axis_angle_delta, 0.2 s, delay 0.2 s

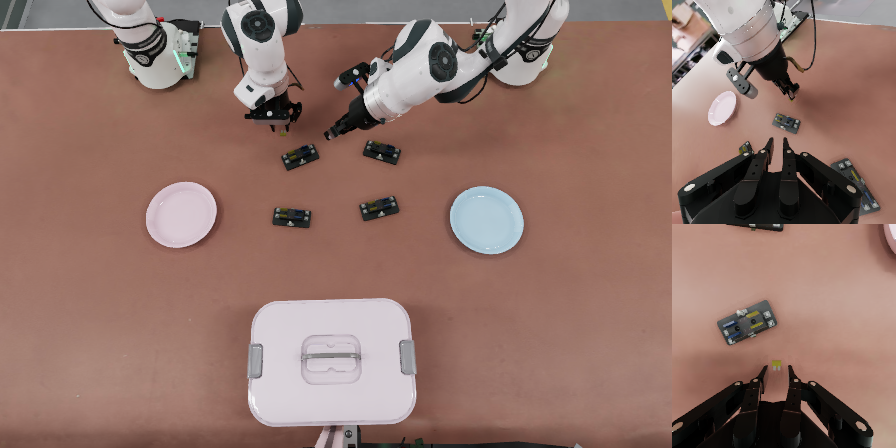R 210 -157 35, 3 -1 -100, 1 -100 1, 35. L 313 -7 161, -11 -59 -80, -69 62 -36, 18. Camera 869 28 1034, -35 -3 -94, -1 100 -2

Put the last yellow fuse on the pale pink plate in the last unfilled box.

right position: -0.3 1.8 1.0; rotation: 0.81 0.55 0.22 2.2; gripper: 3.5
left position: 0.6 -0.7 0.8; rotation: -0.96 -0.20 0.17 2.3; gripper: 1.8
